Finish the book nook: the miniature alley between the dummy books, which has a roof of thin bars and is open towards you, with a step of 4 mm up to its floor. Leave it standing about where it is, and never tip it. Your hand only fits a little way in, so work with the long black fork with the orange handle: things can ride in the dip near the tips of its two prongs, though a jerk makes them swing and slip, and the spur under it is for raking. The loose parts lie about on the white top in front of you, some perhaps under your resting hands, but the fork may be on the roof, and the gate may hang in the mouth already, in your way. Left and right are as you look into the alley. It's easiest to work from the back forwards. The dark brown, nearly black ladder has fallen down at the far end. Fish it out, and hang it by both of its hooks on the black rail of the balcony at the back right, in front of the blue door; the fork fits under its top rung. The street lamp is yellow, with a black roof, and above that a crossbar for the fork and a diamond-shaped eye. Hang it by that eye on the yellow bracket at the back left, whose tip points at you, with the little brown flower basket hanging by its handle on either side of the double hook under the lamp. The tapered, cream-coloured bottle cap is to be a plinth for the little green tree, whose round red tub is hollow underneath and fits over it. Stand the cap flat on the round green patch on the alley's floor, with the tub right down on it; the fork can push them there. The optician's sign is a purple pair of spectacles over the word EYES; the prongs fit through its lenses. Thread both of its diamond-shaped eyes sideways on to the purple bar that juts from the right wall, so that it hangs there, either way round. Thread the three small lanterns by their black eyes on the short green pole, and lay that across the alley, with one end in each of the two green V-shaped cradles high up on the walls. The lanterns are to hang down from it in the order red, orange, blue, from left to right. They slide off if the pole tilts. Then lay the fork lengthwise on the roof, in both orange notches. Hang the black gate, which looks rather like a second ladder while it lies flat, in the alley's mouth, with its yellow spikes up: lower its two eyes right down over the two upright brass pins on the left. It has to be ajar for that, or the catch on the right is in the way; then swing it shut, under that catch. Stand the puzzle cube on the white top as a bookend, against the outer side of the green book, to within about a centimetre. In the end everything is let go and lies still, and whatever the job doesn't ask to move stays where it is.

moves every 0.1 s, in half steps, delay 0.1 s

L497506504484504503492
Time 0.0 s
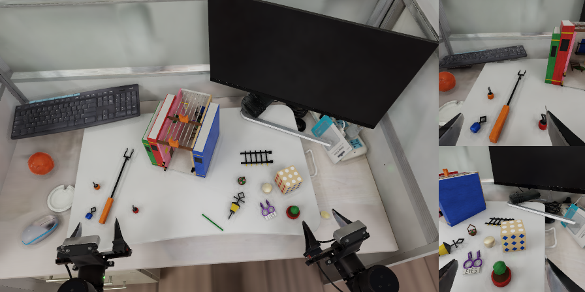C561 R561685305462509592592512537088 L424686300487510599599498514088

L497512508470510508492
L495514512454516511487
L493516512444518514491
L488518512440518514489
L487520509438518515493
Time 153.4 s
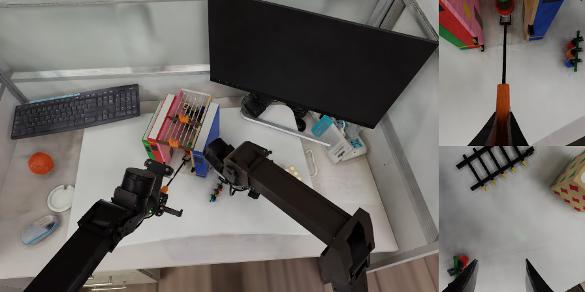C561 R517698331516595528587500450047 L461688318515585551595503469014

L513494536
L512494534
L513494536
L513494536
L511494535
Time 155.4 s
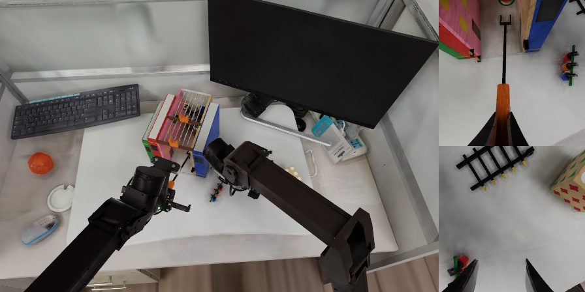C561 R517698331516595528587500450047 L465688319514581557596502473014

L459492389528488493490
L448496390521492497490
L458498416514496497490
L473500440509500500490
L485500474
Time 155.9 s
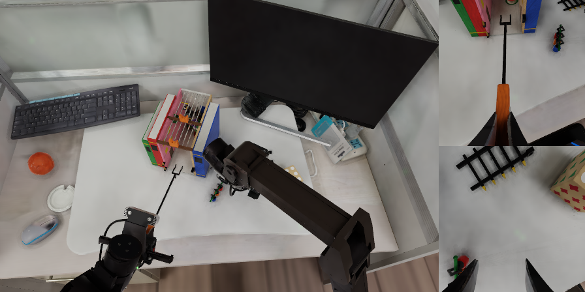C561 R517698331516595528587500450047 L457686295517567572597502476014

L489502492
L494502501
L494500501
L494500501
L494500501
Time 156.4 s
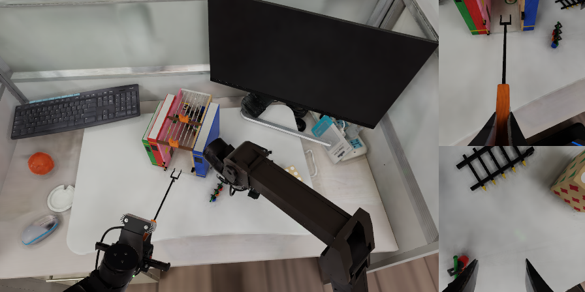C561 R517698331516595528587500450047 L456686293517566573597502475014

L496500502
hold
hold
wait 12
R488500495500502500494
R476500487498502501494
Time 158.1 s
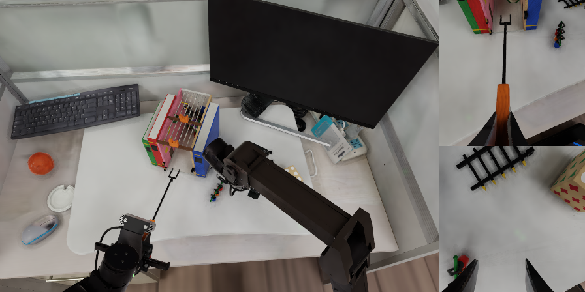C561 R517698331516595528587500450046 L456686293516566573597503476014

R447502475498504501480
R430506466497504499482
R420506459496504497490
R422506458498504496500
R442506473498502496500
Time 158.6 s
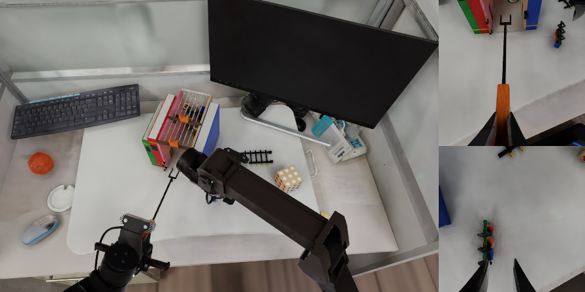C561 R499697324514595528587502450025 L456686293516566573597503476014

R459506485501498497500
R485504496
R499504503
R504504503
R504504503
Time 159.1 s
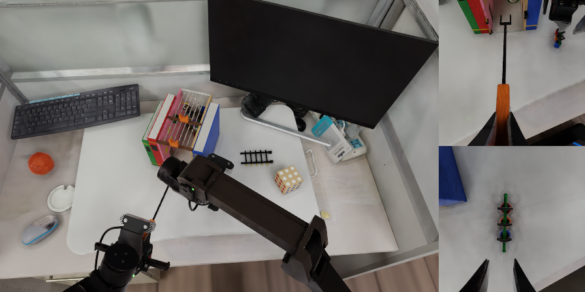C561 R493698322513595528587502451025 L456686293516566573597503476014

R504504503
R504504503
R504502503
hold
hold
hold
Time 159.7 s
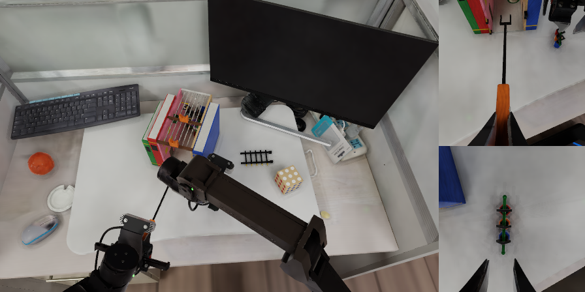C561 R494698322515595528587501451025 L456686293516566573597503476014

hold
R498522505501502502500
R494544510
R497548508501504502500
R500540504500502500500
R501522502
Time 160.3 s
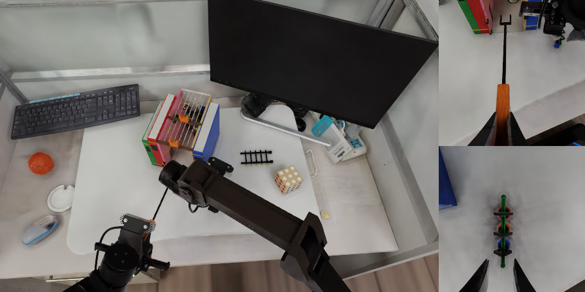C561 R494706323516595527586499450025 L456686293516566573597503476014

R499506503
hold
hold
hold
hold
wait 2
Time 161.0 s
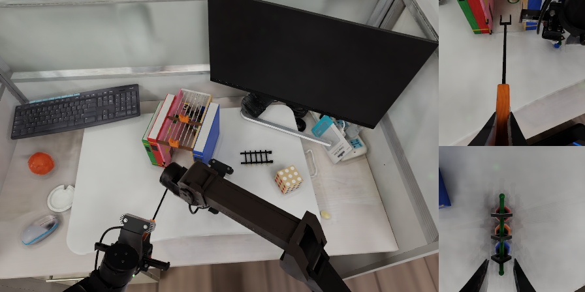C561 R494707323516595527586500450025 L456686293516566573597503476014

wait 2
R500498500501500502475
R500500500501500502475
R500498500501500502489
R498496501
hold
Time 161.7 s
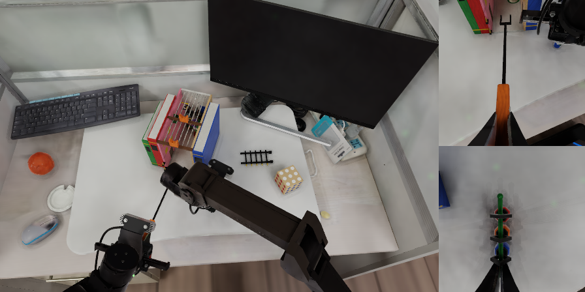C561 R494708323516595528586500450004 L456686293516566573597503476014

hold
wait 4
R502492499 L494502479
R504484498497502499497 L490506458502500499490
R504470498 L482514433502502499490
R504464496496500497497 L479520421502502499490
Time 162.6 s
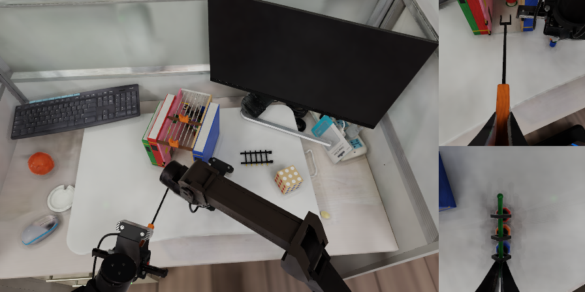C561 R494703324515595529586502449004 L455685286519563575597501474014

R502462490498480496497 L480516432504502498490
R499460485498460496497 L481514449505500497490
R496468482499442498497 L485510465505498497490
R492476484501434502497 L487508473505498497490
R491488487501432502497 L489506478505500497490
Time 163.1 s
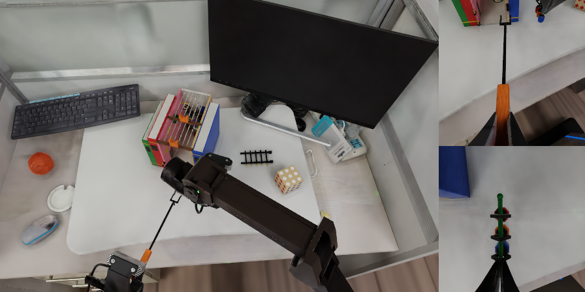C561 R495695321509595531597499476004 L455687273528560575594498467014

R492490488501432502497 L490504485507502496490
R494490492501432502497 L497504490512508501490
R496488493501434502497 L505504493515514504490
R496488497501434502497 L511504499519520511490
R496488500501434502497 L512500507520522517490
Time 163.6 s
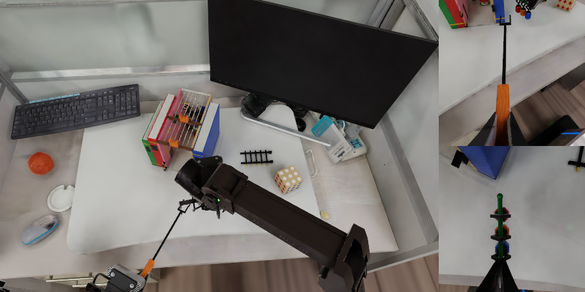C561 R496692318493595531597499526004 L457688269537556575590498457014

R493490504501432502497 L512498514516518514490
R494490505501432502497 L510500515512512510490
R490490507501434502497 L518502514510516511490
R489488510501436502497 L527500514510520511490
R486488512501434502497 L521502521502508504490
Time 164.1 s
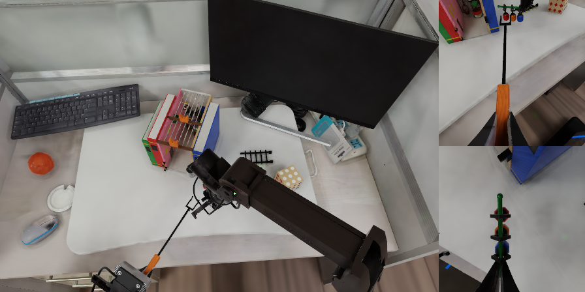C561 R497690320480595524573498568004 L460687273540551576587505450014

R486490512499432503497 L510508529496494496490
R487498511496456502497 L504510518496494496490
R488500508495478503497 L506506504
R488502504496492504497 L505506497
R490504498496496504497 L504506498
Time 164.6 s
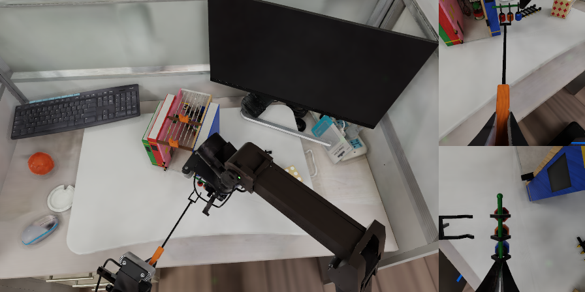C561 R496687323474595518552498586004 L461688277539551576589502454014

R489504496 L504506498
R489504496 L502506499
R490504498 L501506497
R490504498
R493502499
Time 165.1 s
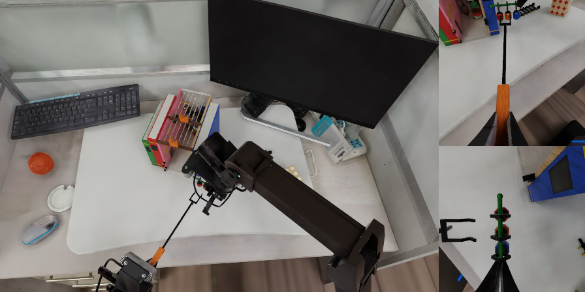C561 R495688323473595516551500586004 L462689276540552576588502452014

R496500500
hold
hold
hold
hold
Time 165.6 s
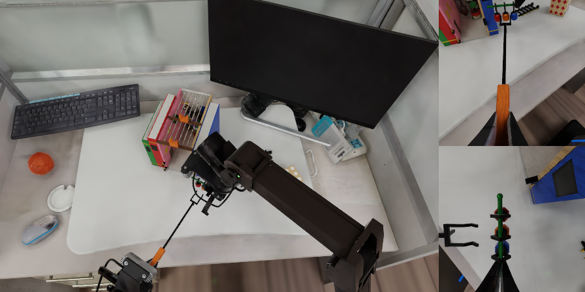C561 R495688323472595516551501586004 L461689276540552576588502452014

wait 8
R494502492500502500497
R490502485500504500497
R486502476
R485498474502506499497
R488496479
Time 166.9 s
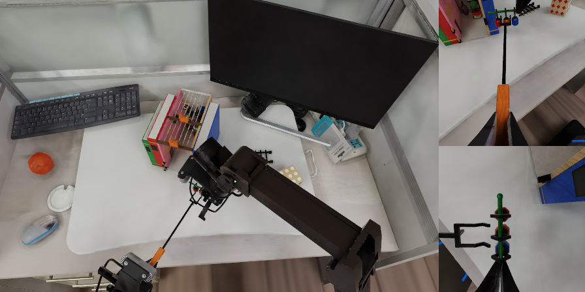C561 R492690319472595514551502586004 L461689276539552576588502453014

R488500484
R495504489503502501497
R499508494
hold
hold
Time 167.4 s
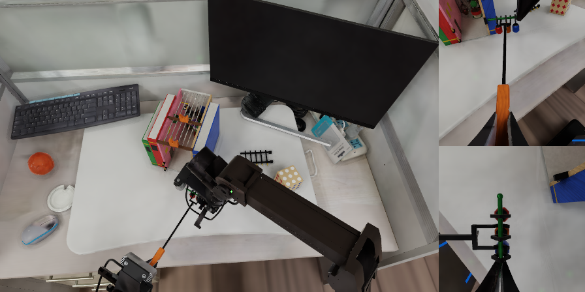C561 R491691316472595515551502586004 L461689276539552576588503453014

R501496502502500499521
R501496502502500499521
R501496502502500499515
hold
hold
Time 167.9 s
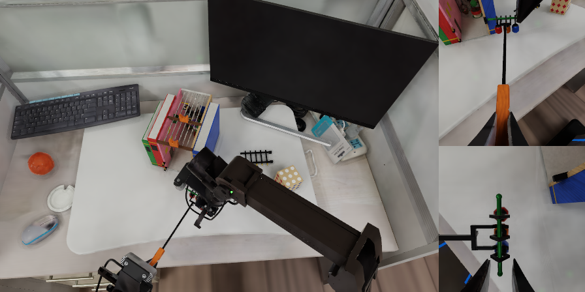C561 R491691316472595516552501586023 L461689276539552576588503453014

hold
hold
R506482495
R513466491499500498500
R533464517499518498507
R553474543498538501507
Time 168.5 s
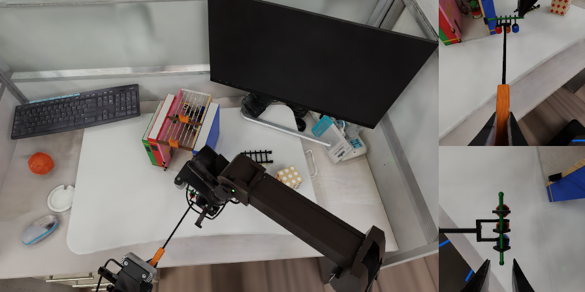C561 R492687316472595516552501585025 L461689276539552576588503453014

R569508577498556501520 L498492505500496500490
R574532595501562502517 L496486511
R573550598501564502509 L490472525500488500490
R572554601498564501500 L487462533500484500490
R572556596498564501500 L484450544502478499490
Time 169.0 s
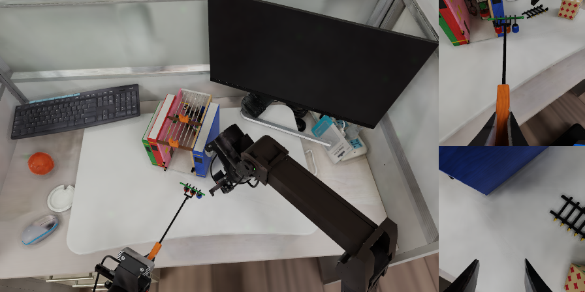C561 R508690334481595527583501555045 L459686280534552578591503459014

R575554597498564501500 L481444552502476499490
R571550594501562502500 L491452558502480499490
R568550589501560502500 L501462560504488498490
R552538568500542500500 L508486547501494497490
R537528548499524498500 L506502535499498498490
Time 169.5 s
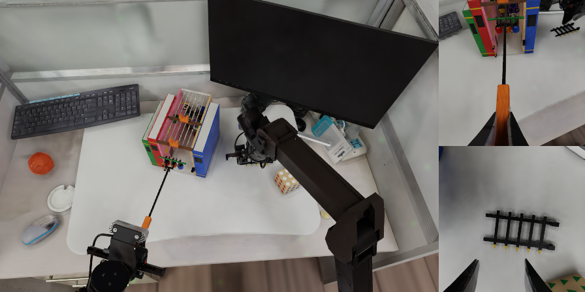C561 R525701355495595532599502511045 L456676293518552584597503477014

R516516523499510498500 L506506517
R508512507 L505502506
R504508500 L506500499
R503506501 L504500500
R503508501 L504500500
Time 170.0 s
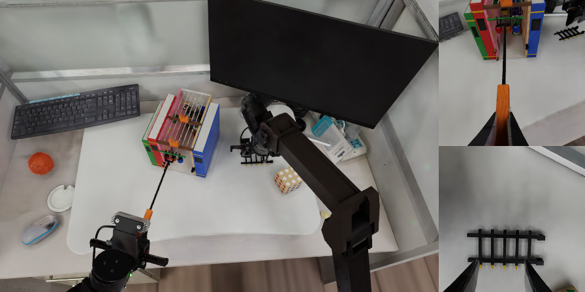C561 R528703360497595532600501504045 L456676296517552584598503478014

R503508501 L504500500
R503506501
R502504499
hold
hold
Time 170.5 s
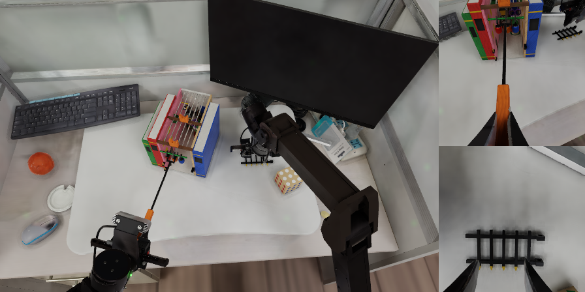C561 R529704360498595532600501504045 L457676296519552583597502477014

hold
R498520505 L504500509
R496538511503500501500 L507498519502502499490
R498550510 L511494532
R501548506500500500500 L513492540
R501528506 L515492544
R500510504 L514490547
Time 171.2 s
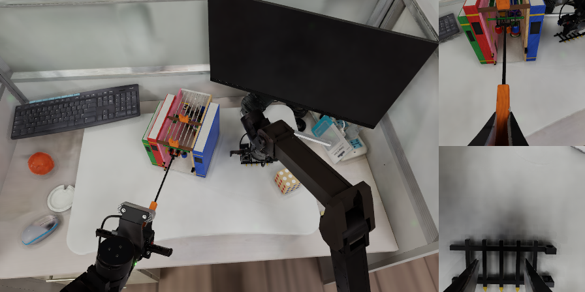C561 R529713361498595531600500503045 L458677303518553583597503477014

R499504503501500502480 L514490547
R499504503500500500480 L513490545505500497490
R500506500500498500488 L513490545
R500504500500498500490 L513490545
R500504500500500500490 L513488545
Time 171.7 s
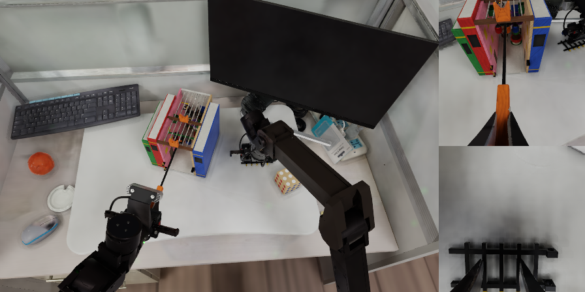C561 R529712361499595532600500503037 L461677314518552583597503477014

R500504500498500501490 L513490545
R500504500 L512490539
R497504499 L511492535
R497504499 L510492529
L508494525
